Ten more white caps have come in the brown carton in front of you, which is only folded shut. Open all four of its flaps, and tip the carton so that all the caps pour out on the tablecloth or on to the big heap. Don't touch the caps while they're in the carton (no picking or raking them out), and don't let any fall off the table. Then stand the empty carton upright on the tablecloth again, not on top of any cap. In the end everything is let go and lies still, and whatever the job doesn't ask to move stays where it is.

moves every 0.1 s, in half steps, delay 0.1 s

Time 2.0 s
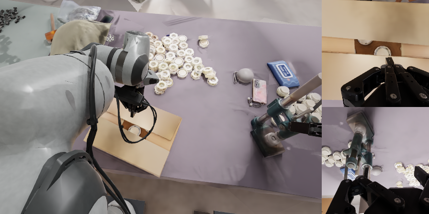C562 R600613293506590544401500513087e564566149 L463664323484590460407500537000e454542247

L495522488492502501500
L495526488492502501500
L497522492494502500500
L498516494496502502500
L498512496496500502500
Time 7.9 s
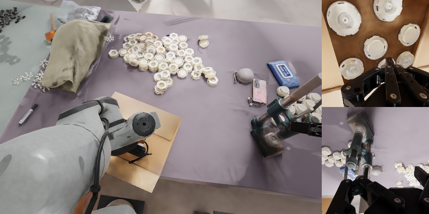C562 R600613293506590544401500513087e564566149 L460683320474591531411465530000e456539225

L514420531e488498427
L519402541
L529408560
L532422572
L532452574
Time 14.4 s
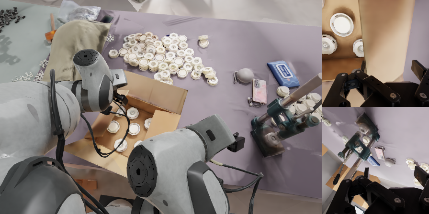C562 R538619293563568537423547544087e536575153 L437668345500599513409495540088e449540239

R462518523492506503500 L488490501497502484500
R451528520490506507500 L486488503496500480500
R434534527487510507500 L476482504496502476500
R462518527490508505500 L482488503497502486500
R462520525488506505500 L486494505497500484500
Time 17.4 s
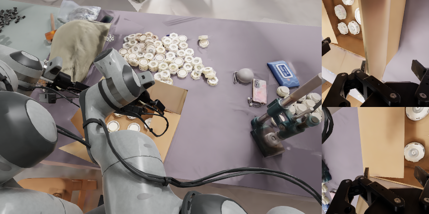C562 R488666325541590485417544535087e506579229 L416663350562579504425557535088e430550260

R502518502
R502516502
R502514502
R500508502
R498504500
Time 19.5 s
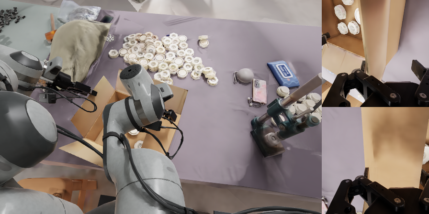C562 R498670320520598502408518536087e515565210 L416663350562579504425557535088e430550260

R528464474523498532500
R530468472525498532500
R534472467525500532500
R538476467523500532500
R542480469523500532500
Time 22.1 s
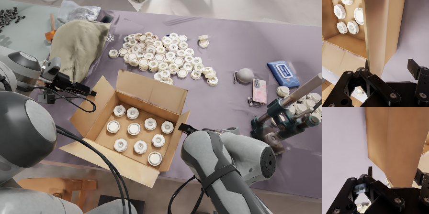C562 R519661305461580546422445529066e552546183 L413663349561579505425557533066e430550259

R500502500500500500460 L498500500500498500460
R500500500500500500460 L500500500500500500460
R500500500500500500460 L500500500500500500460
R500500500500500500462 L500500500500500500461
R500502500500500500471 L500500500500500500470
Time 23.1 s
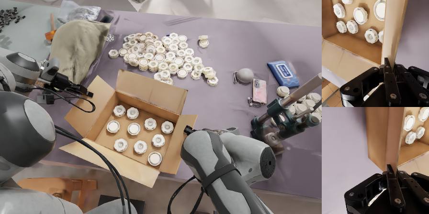C562 R519661305461580546422445529004e552546183 L413663349562579505424557532004e430550259

Re507496508
hold
hold
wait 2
R505488512493496511496 L494488498490496499496
R508476523485492519496 L486476497478492496496
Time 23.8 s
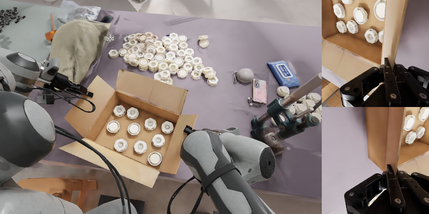C562 R519660306457580543423443530004e554544187 L413663349562579503424559528004e429551261

R517464539480490526496 L480462498469490494496
R518462545478490526496 L474454500467488493496
R517466543476490526496 L474458498465486493496
R515468543474492526496 L476462500463486491496
R514470545474494526496 L476468502465486491496
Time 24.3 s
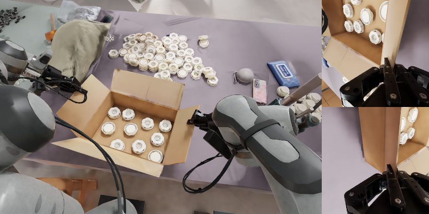C562 R523652316436574523436433537004e560541202 L407655348567573488426568499004e424557267

R512472545474494524496 L476468504465484491496
R511476543474496524496 L476468502465482489496
R509478541472498522496 L478468502467482489496
R507478542472500522496 L478470504467482489496
R507476544471500520496 L480470504467482491496
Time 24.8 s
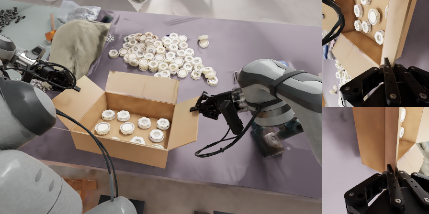C562 R524648326423563506448431551004e569540222 L402651348575563479434569469004e417566274

R507478542471500520496 L480470506467480489496
R505478542471500518496 L482472503467480489496
R503478540469502516496 L480472504467478489496
R503478538469504516496 L482470503467480491496
R503478536469506514496 L484470505469480490496
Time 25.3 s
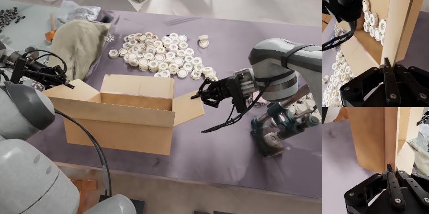C562 R525643338412547493462441571004e581546241 L397646349585547478451559436004e408577278

R503480536471506514495 L486472505469478490496
R501480536469506512495 L486474505469476492496
R501480536469506512495 L486472503467476493495
R501482534469508510495 L488474505467478493495
R501482532469510508495 L488476505467478493495
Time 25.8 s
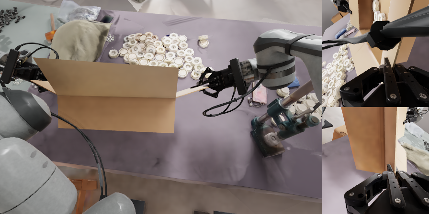C562 R525640346407535488473457586005e587552252 L394642350592537484468542415005e403582278

R499484532468510506495 L488480505469478494495
R499484532468510506495 L488478505469476494495
R499488532468512504495 L490482505468476497495
R500492528468512502495 L492486505468476497495
R500494526468512501495 L494488504470476496495
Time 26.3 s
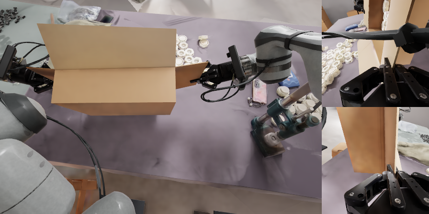C562 R524639354404527489484483597005e590558259 L392640351596528494489516402005e401582277

R498496528468514501495 L494490504470476496495
R498502528468514501495 L496496504470476498495
R498506526468514499495 L496498506468478501495
R500506522472512498495 L498498506472480500495
R499504518478512496495 L500498506478484500495
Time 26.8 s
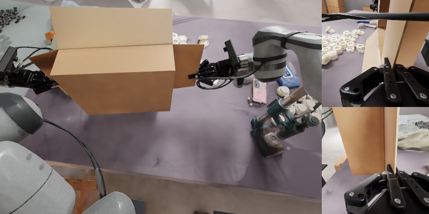C562 R523640361403525494497511599005e590561263 L390642352596527506510488401004e402578275

R501506516480510496495 L500500506480486500495
R501508516480510496495 L500500506480486502496
R499508514480508496495 L501500508480486502496
R499508514480510496495 L502500506480486502496
R499508514479510494495 L502502506480488502496
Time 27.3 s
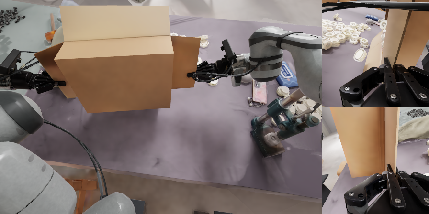C562 R522644365404528498507529595004e589563265 L390645354594530513523470407004e404575275

R499510514479510494495 L503502508482488503496e521488506
R499512516480506496495 L503502512480490504496
R501514518480506496495 L503502514478492502496
R502514522478502496495 L503506518478496498496
R500514522478498496495 L499508518478498498496
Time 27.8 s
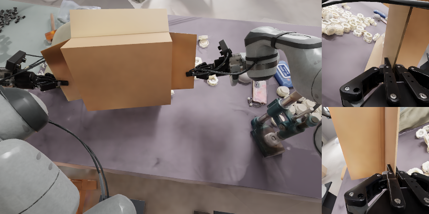C562 R522648370405532500515546587004e588566267 L391649357593535515531453417004e407575276

R499506514486496499496 L499500514488500497496
R501506510486498499496 L501494512490502499496
R503502508484498499496 L501494510486502497496
R501502512486498497496 L501500514486502497496
R501504508492498499496 L501498510492502499496
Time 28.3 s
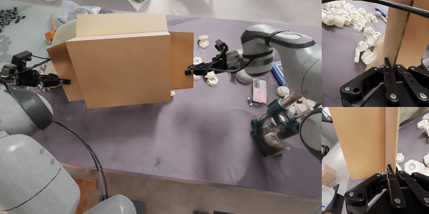C562 R522651374406532494515558580004e588571272 L391652361593535510531442425004e405581279

R500502506492498499496 L501492508492500499496
R501498508488498499496 L501490508490500499496
R503502512486498499496 L501496512488502497496
R503504510488498499496 L503498512488502497496
R502498504494498498496 L500492506494502498496
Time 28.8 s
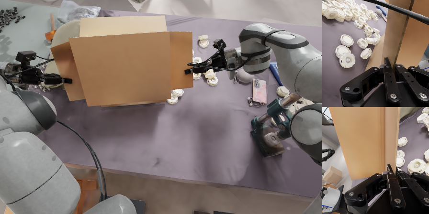C562 R522653377406532491515565574004e588576276 L391654363593535507530434431004e404585281

R500494498 L500486500
R502494496 L500484498
R504496494 L502488498
R504496494 L502488498
R502496494 L500492498
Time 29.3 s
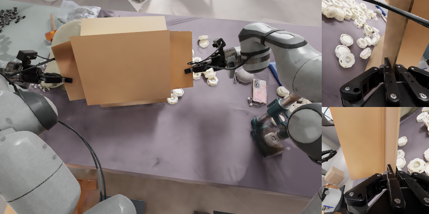C562 R522653377406532490515566574004e588577276 L391653363593535507530434431004e404586282

R502498496 L500496500
hold
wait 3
R501454488502500500496 L499454488504500500496
R500408476504498500496 L496408478506500500496
R501390466518500501496 L499388466520498502496
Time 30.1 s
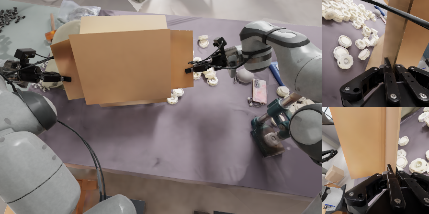C562 R522644374406533489514564575004e588572273 L391644362594535507529436429004e405582280

R503412464530502504496 L501412464532498503496
R507456465537502505496 L505460465536500503496
R510468469539502507496 L504476472536502503496
R507480481537496507496 L501488482536508501496
R507490485533490509496 L501494486534514497496
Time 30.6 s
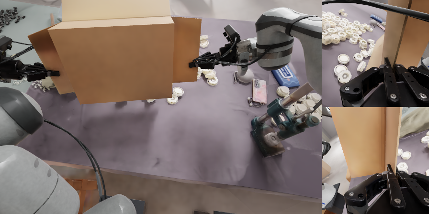C562 R523629365405531498509535593004e587558260 L391629354593532515527465410004e409569272

R509498491531484510496 L499502492532518496496
R507500491531482510496 L500504496532520498496
R505498492533482507496 L500502496532520499496
R505500492533484507496 L500504494532522499496
R507504489531484506496 L502510494530522500496
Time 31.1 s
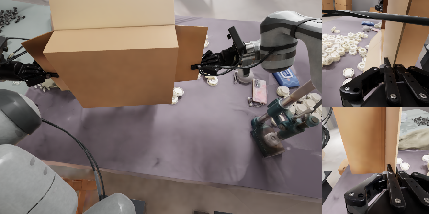C562 R524629362404527492494509599004e589559260 L392629353596527508510491401004e406572273

R505506490530482504496 L502512494530522502496
R505506490532482501496 L502510494530522504496
R505508488532484501496 L501510492531522506496
R505510486532484499496 L503514492531520506496
R505510484532484498496 L503516492531520506496
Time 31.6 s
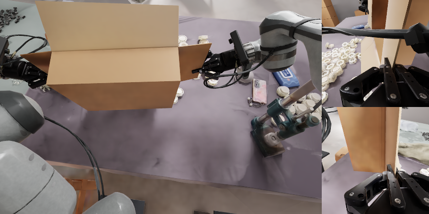C562 R525631359406529484478479595004e589559261 L393632351596529497491520403004e404577275

R503510482532486496496 L503514490531520508496
R504510478532486496496 L503516492531522510496
R504514476532486494496 L505518490531520510496
R504514476532488494496 L505518488531520510496
R502516476531488492496 L505518484531518512496
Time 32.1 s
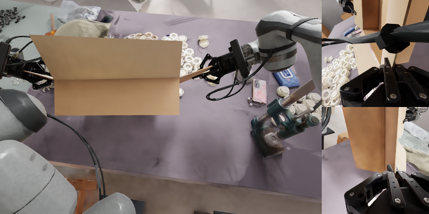C562 R525634353410539481463454581004e587556257 L395635349592537489471546416004e406576276

R502518470531488492496 L507520481531518514496
R502518470533490489496 L507522481531518514496
R501518466533490487496 L506522479531518514496
R499520462533492485496 L506524477531518516496
R499520462531492486496 L508524475531516516496
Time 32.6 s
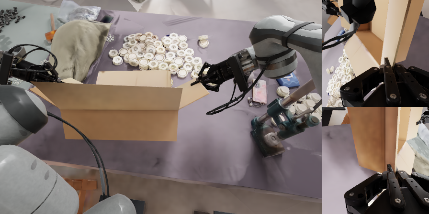C562 R524638344416553485450437560004e582549247 L397640345585551487453564439004e412567272

R501524462531494486496 L508524473531514518496
R499522460533494485496 L508528471531514516496
R495524456533496483496 L508530469533514517496
R494526454533496481496 L508530469533514517496
R494528454532498479496 L507530467532512520496
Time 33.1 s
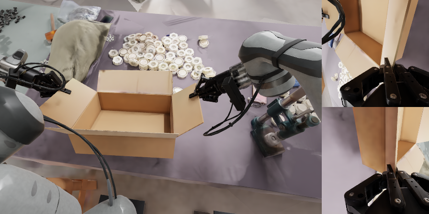C562 R523644333426567498437431536004e573542230 L399645339576565493437571467004e421555263

R494528452533498481496 L507530467532512520496
R492530450532500479496 L509532465534510519496
R492530448532502479496 L509534463533510517496
R492530452530502480496 L507534465531508518496
R493528456527504482496 L508530469529508516496
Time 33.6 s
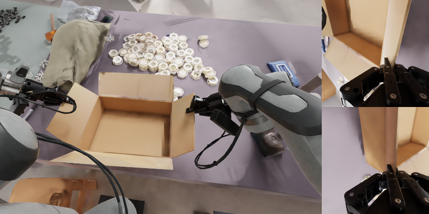C562 R520652319440578519424437515004e562540208 L402653330565576509424565496004e430545249

R493526464523504484496 L506528473525504514496
R496522470521504486496 L506522477521504510496
R499514482513502491496 L505516486513502507496
R499510486511502493496e505502482 L503512490511502507496
R497510490510502493496e505500488 L501512490511502507496
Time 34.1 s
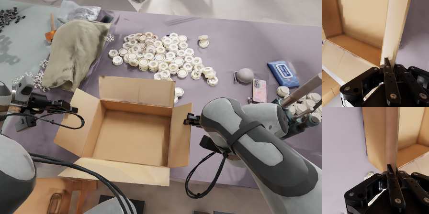C562 R518656313447579529419442509004e558541196 L403658326560578518420560507004e434542241

R499514486509502491496 L503512488511502507496
R499508490508502493496 L501508492508502503496
R502508498 L500508498
R502512500 L498514498
R502518500 L500518498
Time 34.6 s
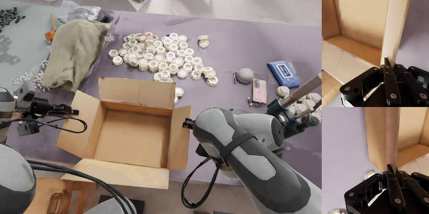C562 R518658311450580534417445507004e559541195 L404660325559578522419558511004e435542239

R502522500 L500520498
R502516500 L500514498
R500510500 L500506500
hold
hold
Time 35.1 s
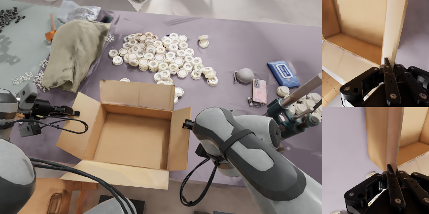C562 R518660311450580534417445507004e559541197 L403662325558578522419558511004e435542240

hold
hold
hold
hold
hold
hold
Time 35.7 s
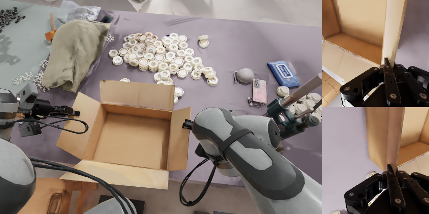C562 R518661311451580534416445507004e559541197 L403662325558578522419557511004e435542240

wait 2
R502498500500500500540 L500500498500500500540
R502498498500500500540 L500500498500500500540
R508488495500500500540 L494490496500500500540
R511478493500500500540 L487484493498500500540
R527442482500500502540 L467448487498498500540
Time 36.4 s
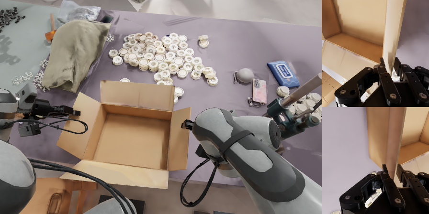C562 R520658310451580535416446507036e558544189 L401659324558579522418557511036e436541238

R538414473500500502540 L455418483500500500540
R532390473498500500540 L461394483500500500540
R518392478498500500538 L477396488498500498539
R508436495498500500529 L494444498498500500530
R506480500498500500520 L498488500498500500521
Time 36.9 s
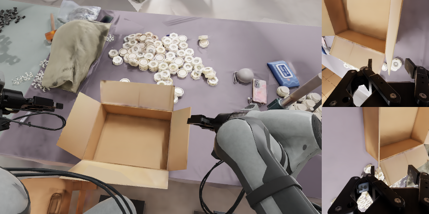C562 R525636306450580535417445507076e557550171 L395637321557579522418556511075e438540232

R502508502498500500511 L500514500500500498513
L500506504
R498492500
R498494500
R498496500
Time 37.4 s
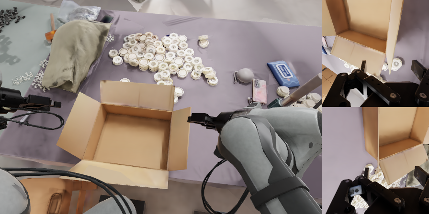C562 R525638306451580534417445507088e556550170 L395639321558579522418557511087e438540232

hold
hold
hold
hold
hold
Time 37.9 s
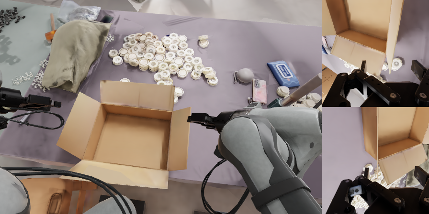C562 R525637306450580534417445507088e557551170 L395639322558578522419557511087e438540232

hold
hold
hold
hold
hold
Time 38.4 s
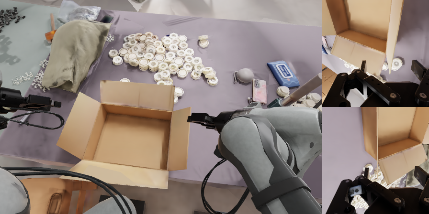C562 R525637306450580534417445507088e557550170 L395639322558578522419557511087e438540232

hold
hold
hold
hold
hold
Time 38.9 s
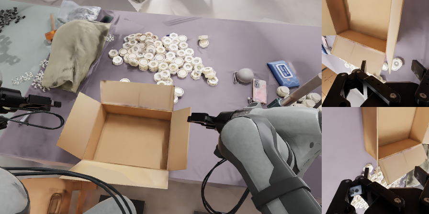C562 R525637306450580534417445507088e557550170 L395639322558578522419557511087e438540232

done
